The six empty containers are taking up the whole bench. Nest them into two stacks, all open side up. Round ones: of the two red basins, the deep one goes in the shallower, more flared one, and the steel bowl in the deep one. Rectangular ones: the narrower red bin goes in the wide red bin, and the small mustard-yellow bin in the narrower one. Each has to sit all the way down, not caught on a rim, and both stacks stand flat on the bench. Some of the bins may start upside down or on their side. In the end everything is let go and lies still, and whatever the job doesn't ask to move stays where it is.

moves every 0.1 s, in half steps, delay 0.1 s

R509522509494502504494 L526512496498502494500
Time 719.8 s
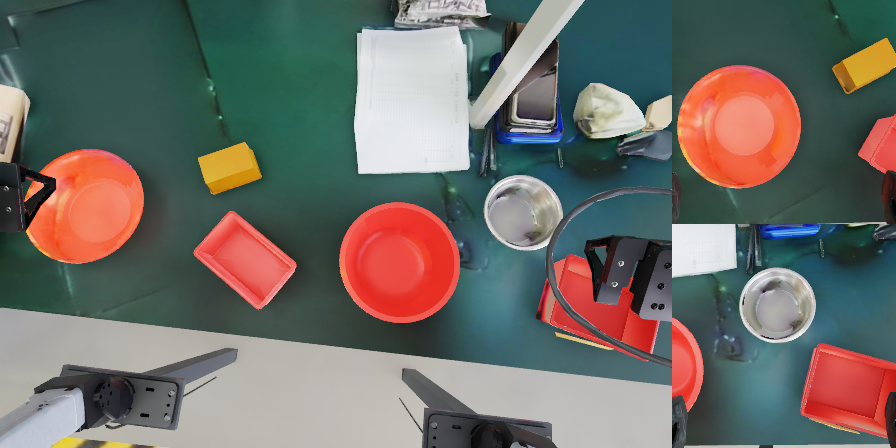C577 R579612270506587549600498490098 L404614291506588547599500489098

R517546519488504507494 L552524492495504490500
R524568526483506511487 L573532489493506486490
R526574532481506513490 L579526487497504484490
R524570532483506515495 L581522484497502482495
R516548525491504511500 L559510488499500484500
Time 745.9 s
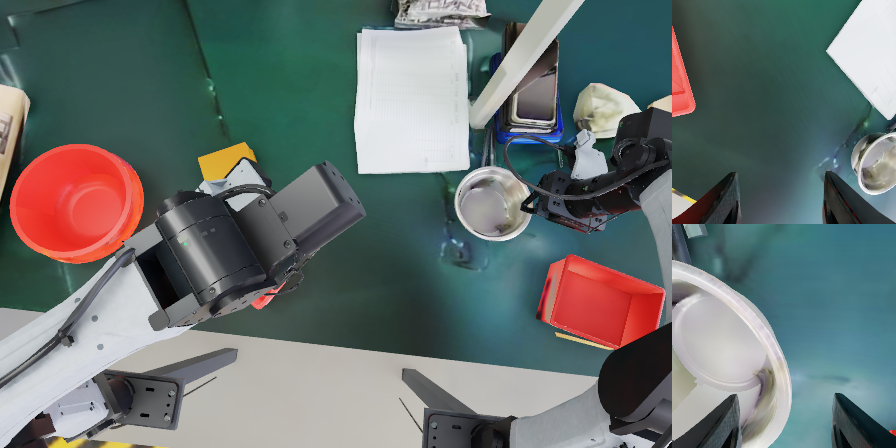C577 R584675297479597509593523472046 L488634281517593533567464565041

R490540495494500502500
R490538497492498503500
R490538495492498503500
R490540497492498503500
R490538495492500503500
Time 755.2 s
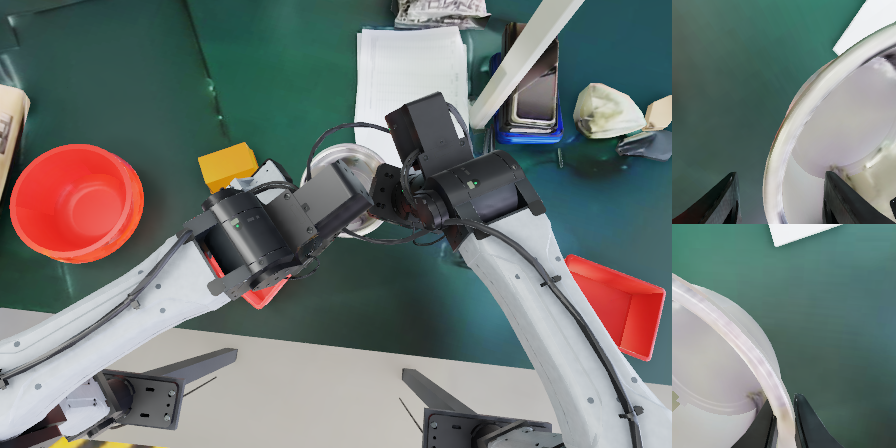C577 R516648294479595522594526478009 L492649286519593532568464564041

L496508502
hold
hold
hold
hold
L500500500498502500460
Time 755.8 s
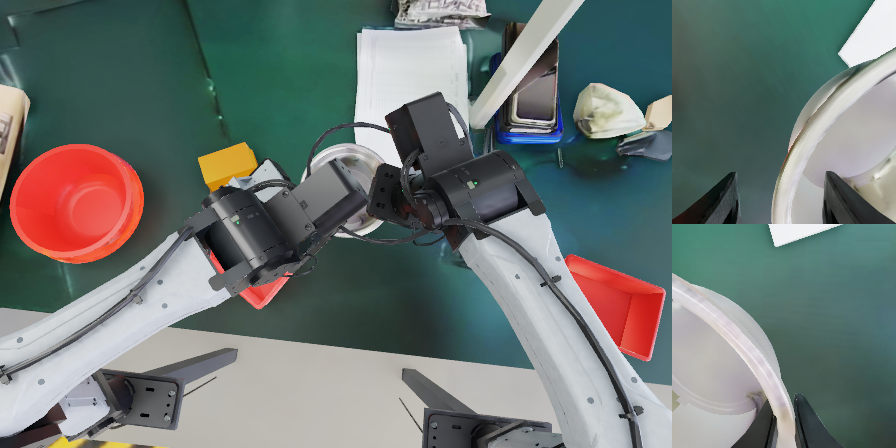C577 R516648294479595522594526478009 L491650287518593531568465564041

L500500500498502500460
L500498500500500500482
L498500496500502502491
L498500498500502502491
L498500498500502502491
R500500502500498500525
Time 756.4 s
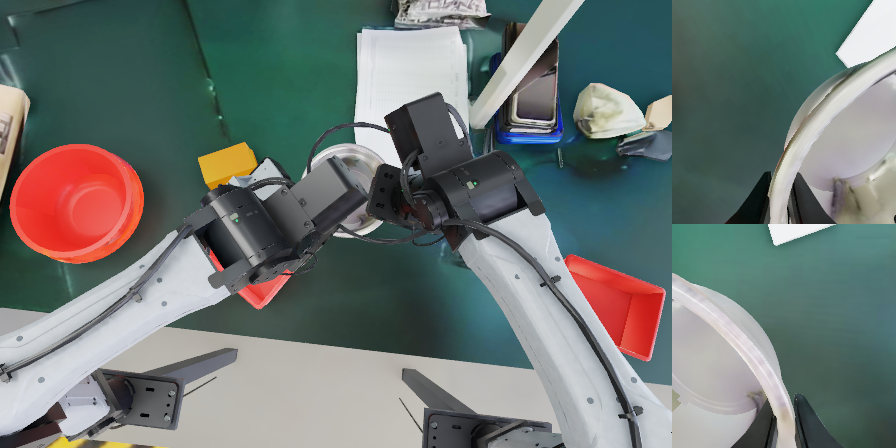C577 R516648293479595522594526477009 L491650287519593531567464565009

R500500502500498500525
R500498502500498500518
L504496500
R502492500 L504494500
R502482502 L502494500
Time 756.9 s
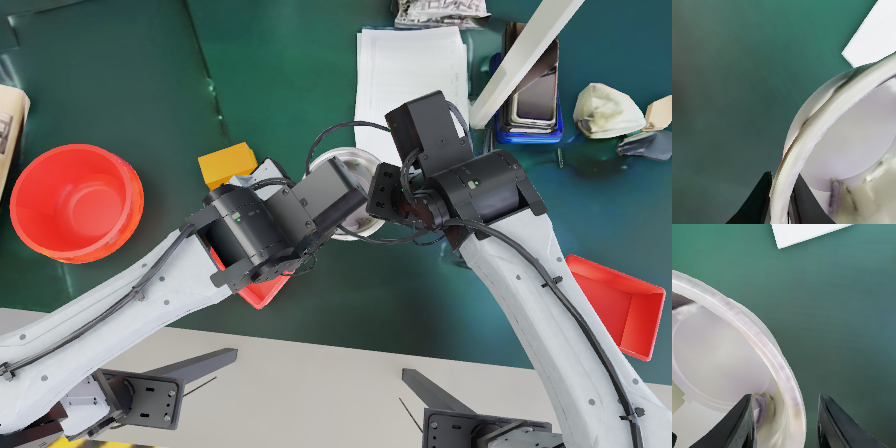C577 R516647294478595522594526479032 L491651287518594530569466564009

R504464502 L476490502498494498491
R506454498 L448488502498490500491
R498464496500494500500 L422482501496486500491
R490478497502488500500 L408466502498484498491
R483488491500482498500 L408454504500484494491
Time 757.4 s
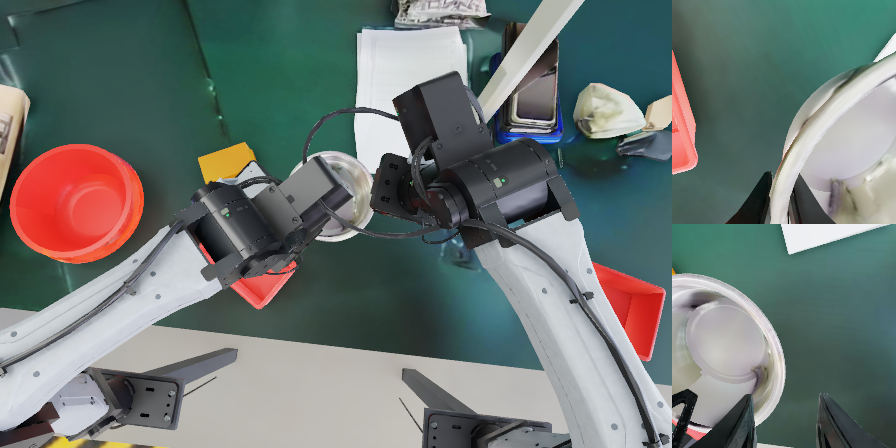C577 R516637293477594525594528482032 L483653287513595527568472568009

R487496491498488496500 L438460500502488494491
R475512492502482496500 L440470498500488496491
R463534489504476496500 L432476497498486496491
R455544485504470496500 L412474498496482498491
R473542480498478494500 L436472500500488496491
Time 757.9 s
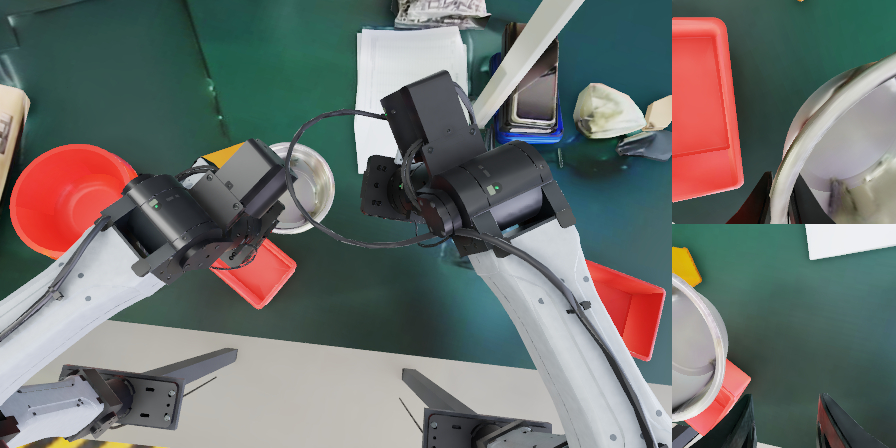C577 R511635293475593527596528495032 L468650287509596526560474575009

R475536482502476494500 L440472500502488494491
R469536482504474496500 L432478497500484496491
R460542477506468494500 L412480496498480496491
R474534478502478494500 L438478496500486496491
R474532478504476494500 L440480496500484496491
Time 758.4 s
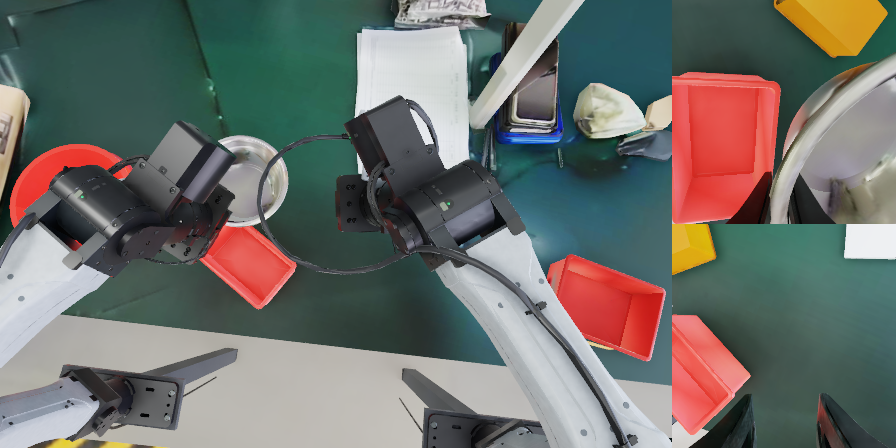C577 R504640291472592526596526513032 L453647288506597525551476583009

R471534482506474496500 L433486495498482496491
R462540479508470493500 L414488496496476496491
R476534478504478494500 L440486496500482496491
R474536478504478494500 L441486494500482496491
R471540480508476493500 L433492493498478496491
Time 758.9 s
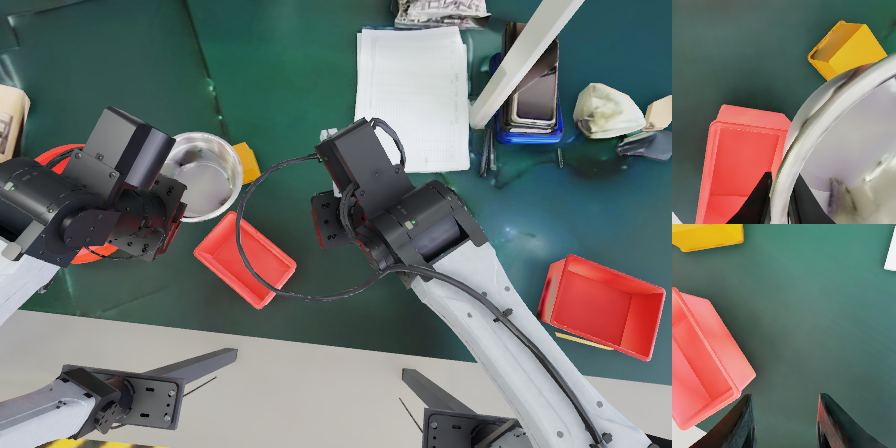C577 R496644289468591527592523530032 L440646288503597522539478590009

R462544479508470493500 L416492496498472496491
R460548475509468491505 L413494494498470496491
R458550477509466491505 L415494494498470496491
R462554475507468489500 L425496491498472496491
R460560475507466489500 L425498493498472496491
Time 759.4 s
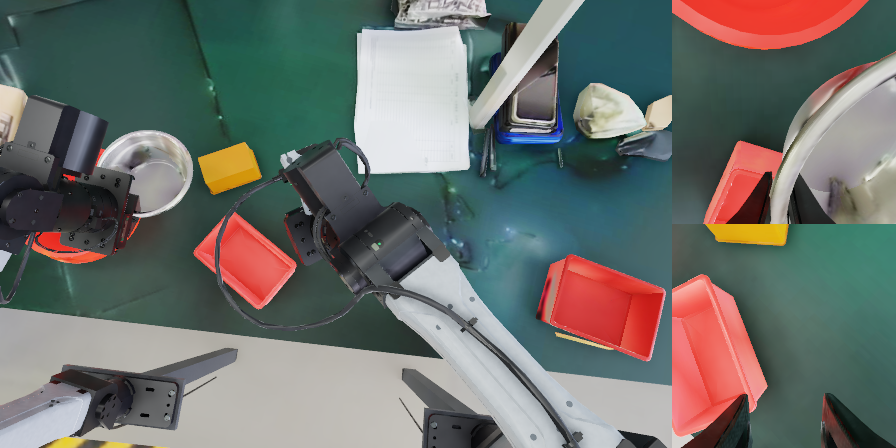C577 R487648287462588530584519550036 L423647288499598519519482596009

R458570477509466487500 L421500491498470494491
R464574476505470488500 L429500493500472494491
R462582475505468486500 L429502491500472494491
R462582477505470486500 L433502491500472494491
R462582477505470486500 L435502492500474496491
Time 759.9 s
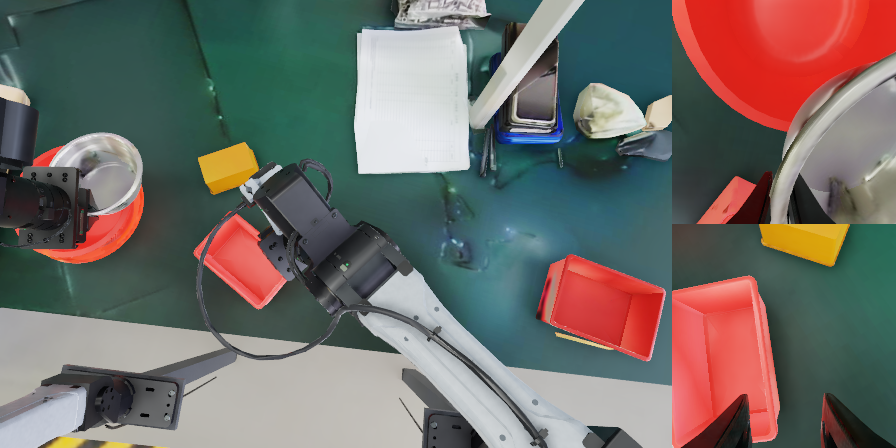C577 R476652285456584532571511569036 L406649288497599515497485599009

R481572479501480486500 L461498493500484496491
R499562486497490486500 L470500494500488496491
R507552489493496488500 L470502496500488496491
R509550491493500488500 L466504496498486496491
R507550491491500491500 L472504496498488496491
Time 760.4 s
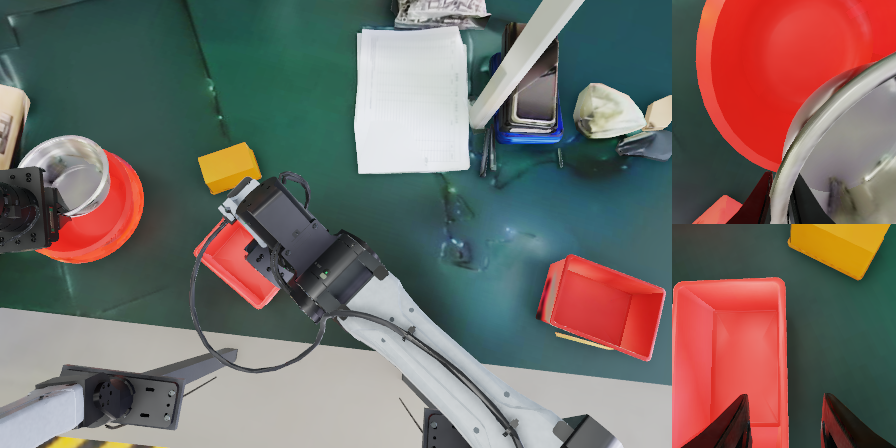C577 R472655283454583531563506577036 L397650287496599514484486598009

R507550491491500491500 L478504498498490496491
R505542492491500493500 L482502499500492496491
R504526494496500494500 L482502501500492498491
R502508498 L482500501500492498491
L482500501500492498491
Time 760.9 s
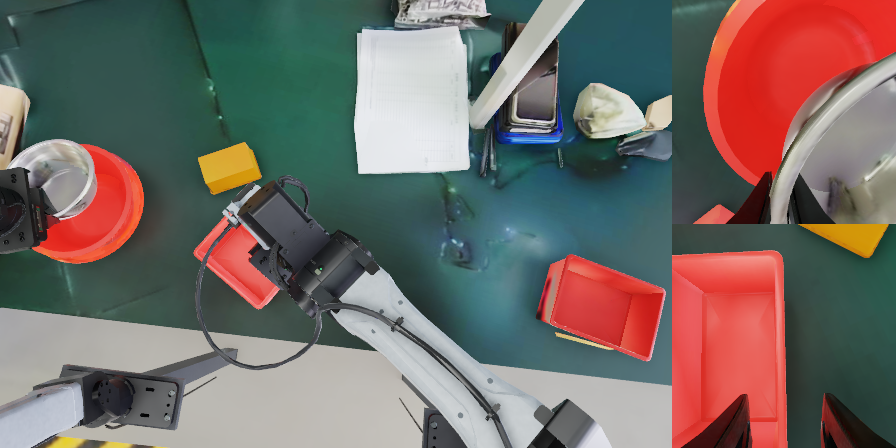C577 R472661282458586528564506577036 L393651287496599512478488597009

L484498503502494498491
L490496503
L496494504
L498494504
L498494504
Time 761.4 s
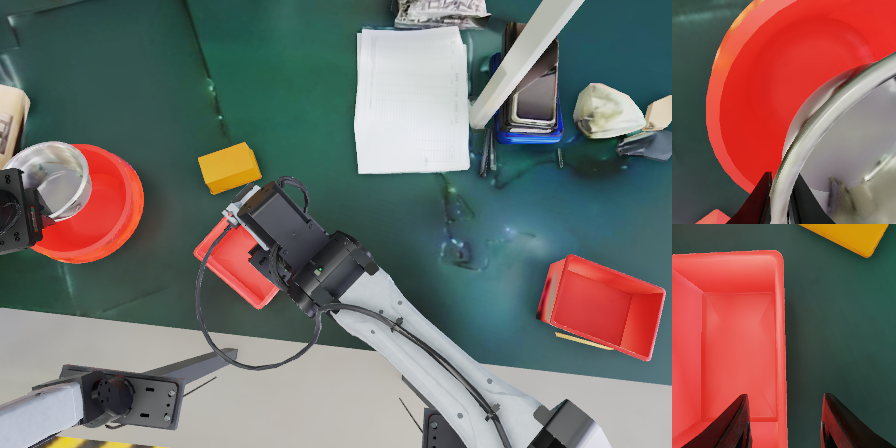C577 R472662282458586528564506577036 L391652286496599511476489596009

L498494504
L498494504
L498494504
L498494504
L498494504
L498494504
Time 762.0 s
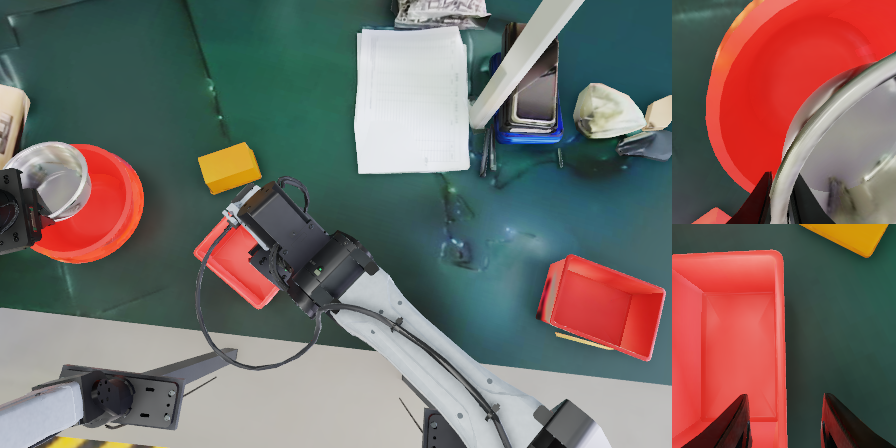C577 R473662282458586528564506577036 L391651286497599511475489596009

L498494504
L498494504
L498496504
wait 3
L500520500
L498542500502498502491
L499574492
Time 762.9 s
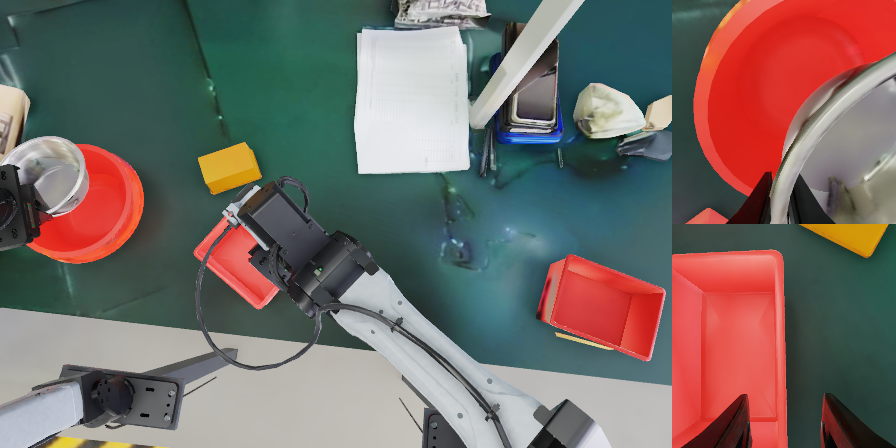C577 R473662282458586528564506577036 L390651289496599515475485596009

L504590478492496501491
L504578476492496501491
L502566476492496501491
L502560478492496501491
L502556476490498501491
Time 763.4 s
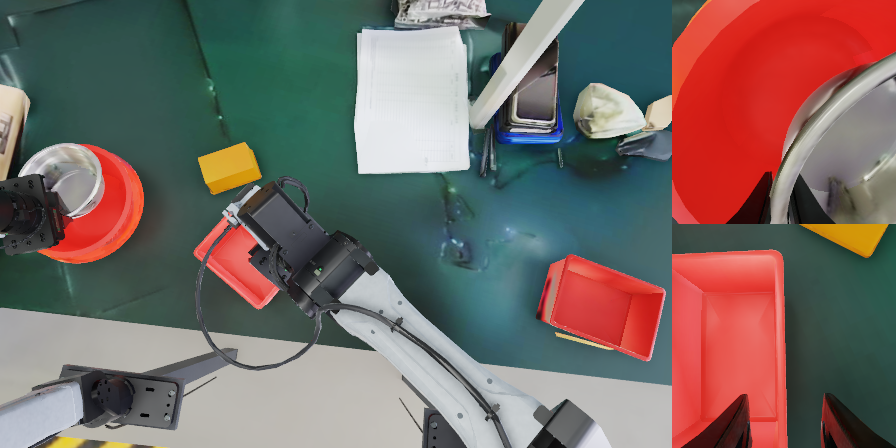C577 R473662282458586528564506577036 L390664290495598517475482595009

L504552476490498501491
L504544476490498501491
L502542476488498501491
L502542476488498501491
L502544478488498501491
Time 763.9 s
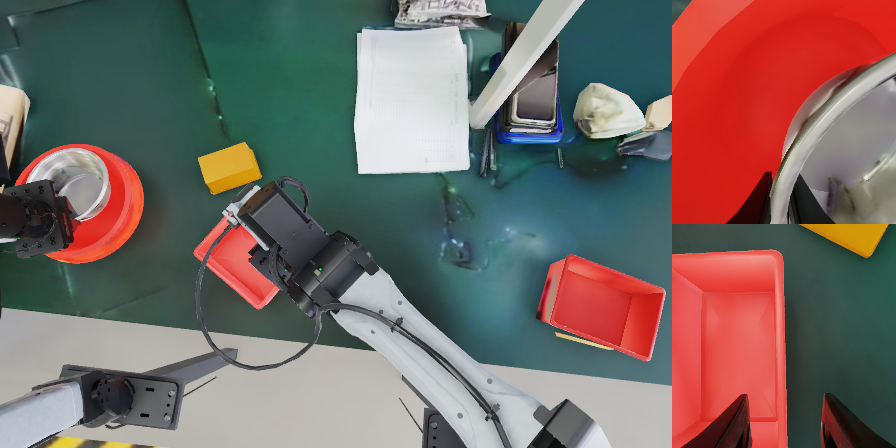C577 R473662282458586528564506577036 L390668290495598518475481595009

L504546476488498501491
L504546474488496501491
L504542474488498501491
L504536474488498501491
L504532476488498501491
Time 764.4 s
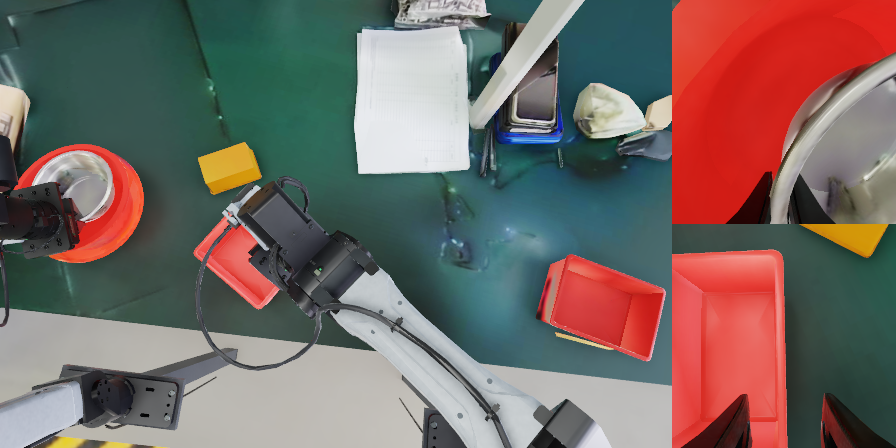C577 R473662282458586528564506577036 L390672290495598518475481595009

L504528476488498501491
L504528476488498501491
L502528476490498501491
L504526476490498501491
L503520482492498501491
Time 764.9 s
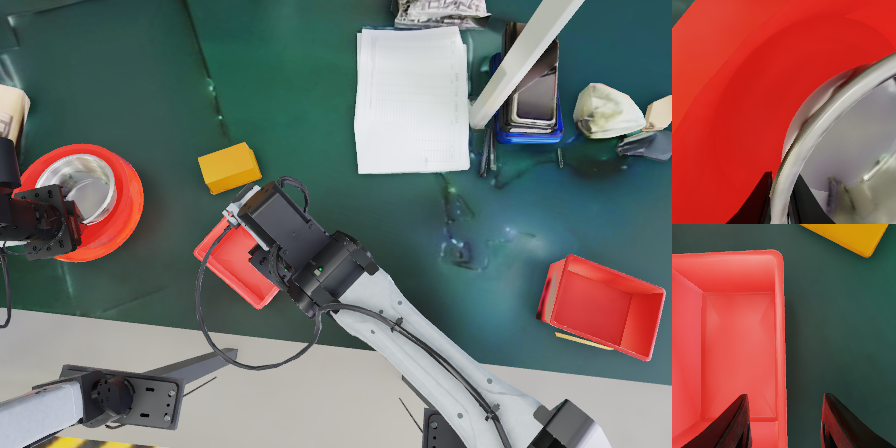C577 R473662282458586528564506577037 L390673289496599516475483595009

L499510490
L500504494
L500502496
hold
hold
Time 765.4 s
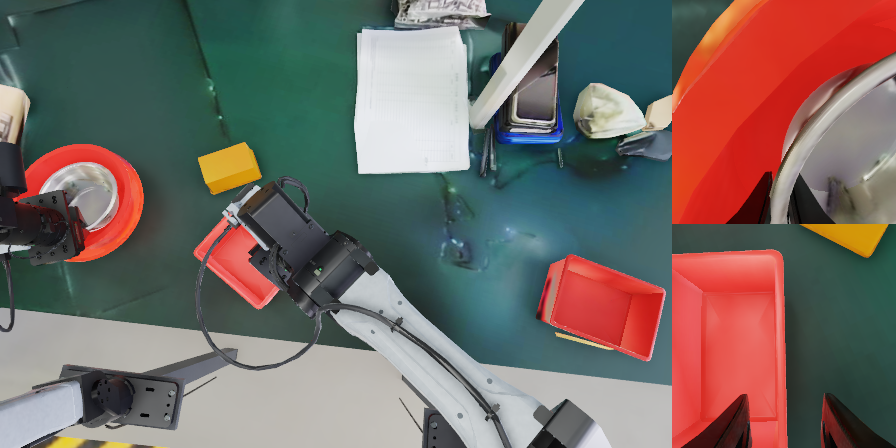C577 R473662282458586528564506577037 L390675287495599513473486595009

hold
hold
R490516505 L500500502500500500514
R483532509 L498500504500500500510
R471556516 L498498504500500500507
R463570519 L500498504
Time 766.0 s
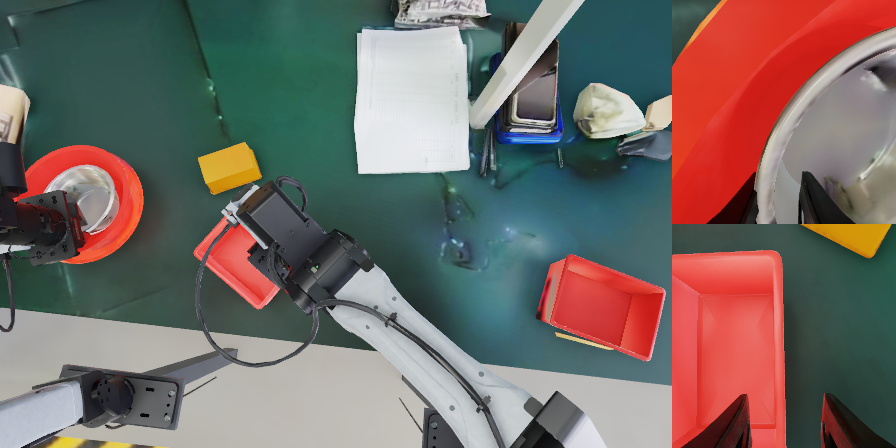C577 R471665283458586528564506577037 L390675287495599513473486595019

R471554512 L500498504
R477544510500500502500 L499486508
R473530514 L497474512
R481520511 L497448516
R488514503 L495424518
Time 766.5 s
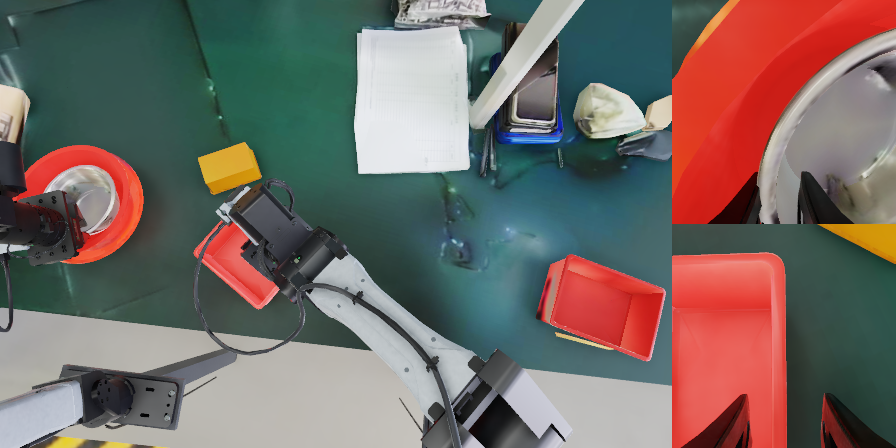C577 R466676286458586528563505578037 L390674286495599512473488596019

R490500503 L495406520506500502500
R490492503 L495396520508500503500
R490492503 L497406518510500503500
R490492503 L506416522512516501500
R492494503 L515424521512532499500
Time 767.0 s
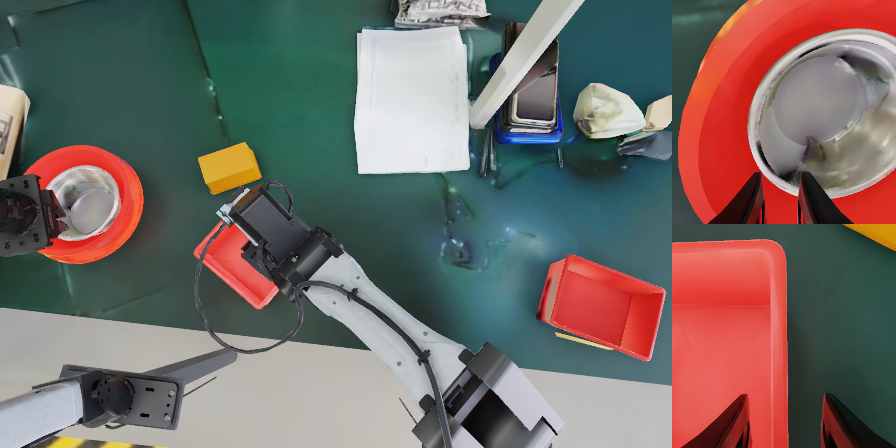C577 R466677286458587527563505578037 L389660287495599509473490596019

R494494502 L524436524514546497500
R496496502 L532448528514556495500
R496496502 L536460526514560493500
R496496502 L538466525514564493500
R496496502 L540474523513564491506
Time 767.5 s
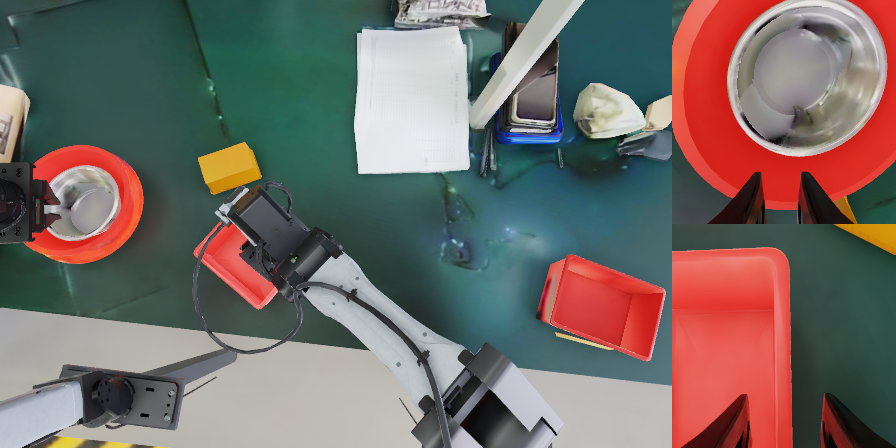C577 R466677286458586528563506577037 L392653291499599514498486599019

R498496502 L540478525513564491506
R498496502 L542484525516564493508
R498496502 L542488527516566493505
R498496502 L540492527518566493507
R498496502 L540496525516564493505
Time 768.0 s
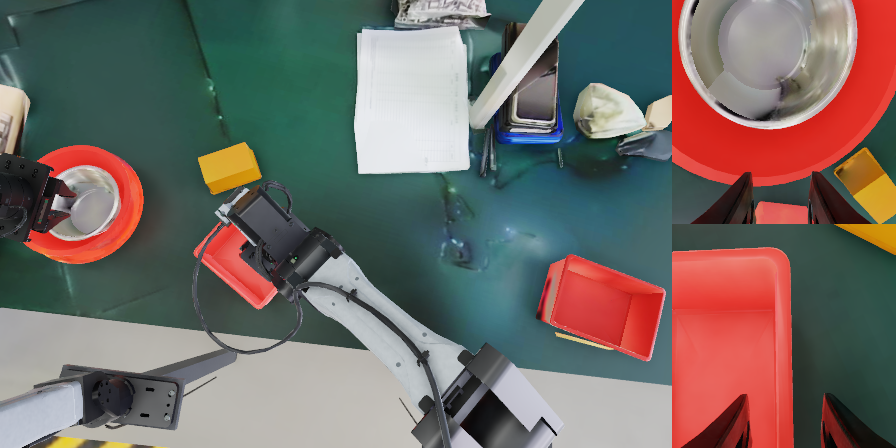C577 R465677286458586528563506577037 L397652293507598518532480593029

R498496502 L542500523516564493507
R498498502 L543506519514564493505
L543508517514564493507
L545512515514564493506
L545512515514564495508
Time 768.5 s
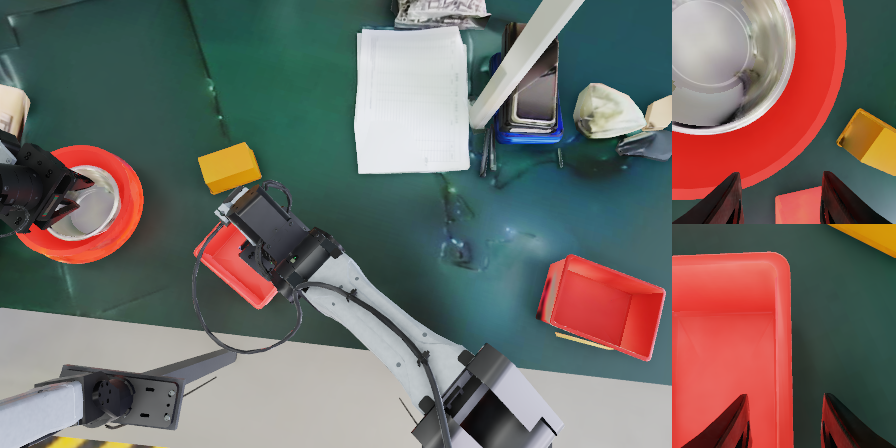C577 R465677286458586528563506577037 L402652298515596524561472574040

L545512513514564495505
L543510513516564495507
L543510513518564495505
L545510515520564495507
L547510513520564495505
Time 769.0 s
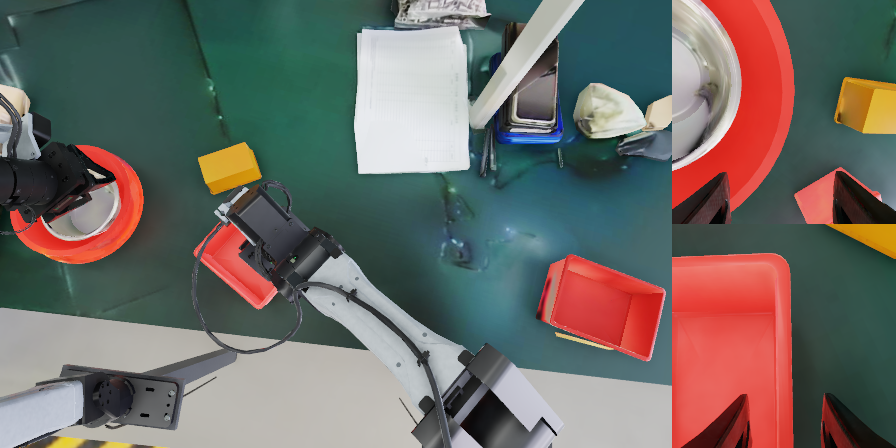C577 R465677286458586528563506577037 L407654301524594526583466545052

L545510513520564495507
L545510511520562495505
L545510513522562494507
L547510513522562494506
L547508513524562494508
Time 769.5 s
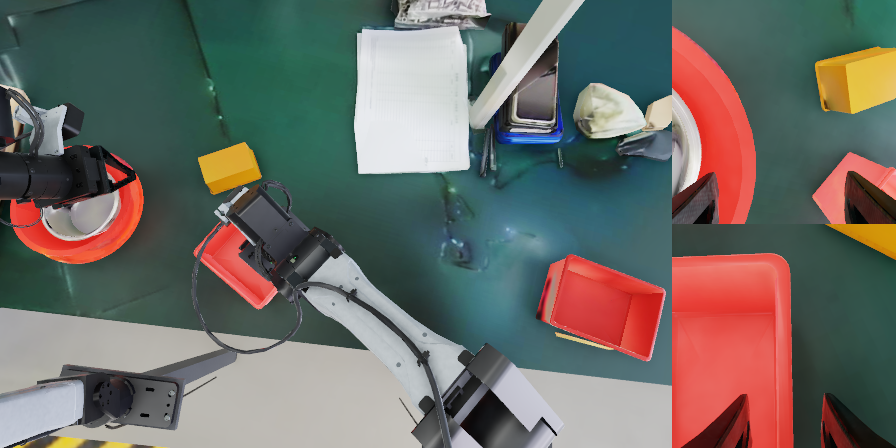C577 R465677286458586528563506577037 L412656305532590528593464510063

L547508511524562494505
L545508509526562494507
L545508511526560494505
L547508511526560492507
L547506511528560492505
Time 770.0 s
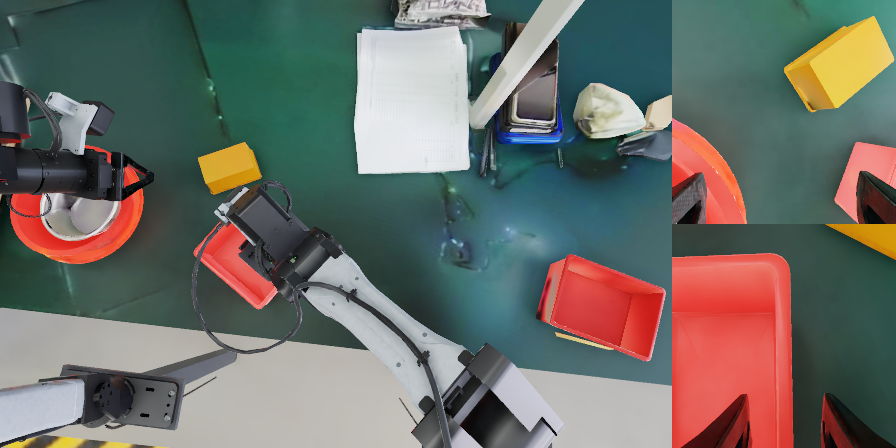C577 R465677286458586528563506577037 L418658308541587529590466474074

L547506509530560492507
L547506509530560494505
L549510509530560494507
L549512509532558494505
L547516509532558494505
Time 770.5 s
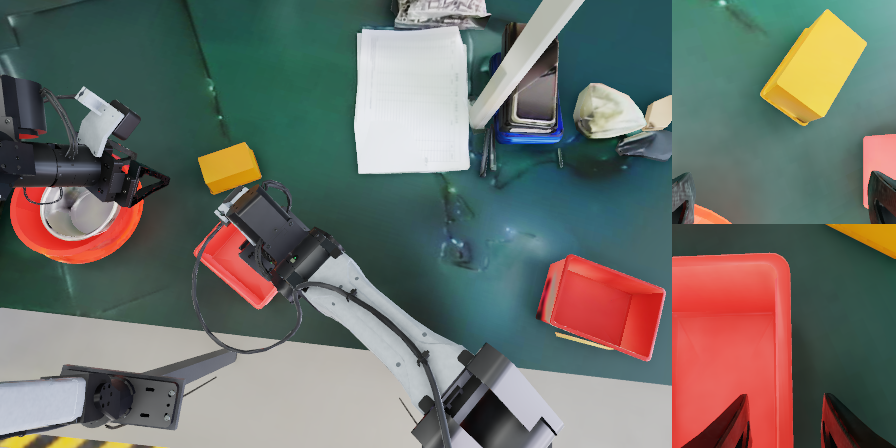C577 R465677286458586528563506577037 L423660312549582529577474441085

L547518507532556492500
L544520505532554492500
L542518501528550492500
L540514499524544492500
L536510500521536491500
